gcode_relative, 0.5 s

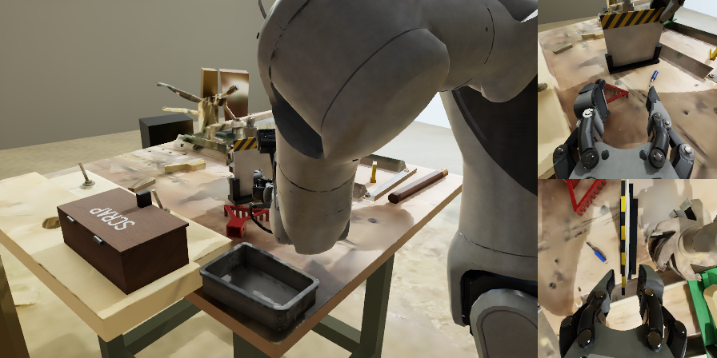R 497 27 143, 15 50 -85, 95 -30 -1, 33. L 354 235 119, 80 -57 -18, -58 -82 0, 56. Camera -155 789 427, 64 -67 -37, -73 -69 0

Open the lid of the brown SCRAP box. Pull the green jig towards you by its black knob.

T1 G91 G1 X-15.0 Y-48.8 Z17.7 A0.4 B-0.1 C-1.2 S34.4
T2 G91 G1 X6.2 Y51.0 Z21.4 A0.7 B1.3 C8.7 S55.2
